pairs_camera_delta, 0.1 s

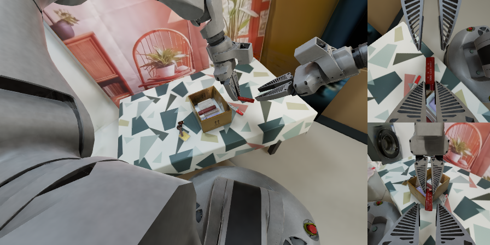R 291 -109 556, -52 19 83, 45 -77 46, 40. L 221 -112 625, 47 64 61, -45 77 -46, 21. Base. Head 25 54. Camera 643, -22 -59 -78

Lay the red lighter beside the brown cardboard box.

R: position x=-2 y=+1 z=+7 rotation rx=-0.1 ry=+0.2 rz=+0.1 grip=+1 | L: position x=+0 y=+1 z=+0 rotation rx=-0.1 ry=+0.0 rz=+0.1 grip=-5 | base forward=+0 left=+0 turn_left=+0.0
